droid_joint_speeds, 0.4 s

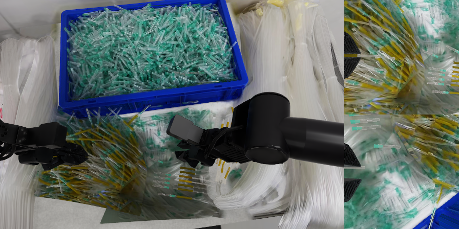R joints 96 -141 -79 -121 -84 52 -12, 326 14 60, 10 42 -90, 97 -22 0, 17. L joints 61 67 48 -143 15 35 -63, 255 285 118, 6 -43 -90, -99 -14 0, 4. Camera 157 17 803, 35 5 -93, 14 -99 0

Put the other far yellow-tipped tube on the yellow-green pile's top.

[0.03, 0.00, 0.01, -0.02, 0.01, -0.01, -0.03, 0.83, 0.03, -0.06, 0.04, 0.03, -0.04, -0.07, -0.06, 1.00]
